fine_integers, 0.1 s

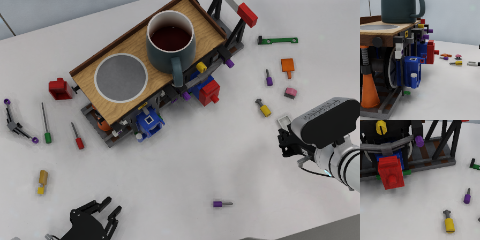R 338 -253 74, 56 12 -82, 20 -98 0, 13. L 301 103 42, 51 -79 -33, -84 -54 0, 20. Camera 166 10 922, 28 -9 -96, -29 -96 0
33781,-25344,7386,-29230,-2916,-9223,1341,30093,10315,4209,19258,-10493,13628,1997

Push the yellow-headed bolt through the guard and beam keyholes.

33711,-25927,7274,-29322,-2939,-9132,1240,30100,10308,4227,19257,-10487,13620,1983
